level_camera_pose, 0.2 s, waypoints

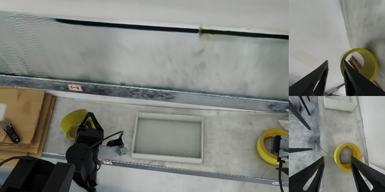R 321 824 309, -46 83 32, 19 -26 95, 63. L -191 803 415, -7 19 98, -37 91 -20, 38. Camera 899, -4 85 52, 100 5 0
R580706327454583532519474595063 L452701354493519598463591480038

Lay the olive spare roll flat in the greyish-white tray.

R580706327454583532519474595064 L449705358494522597462590478038
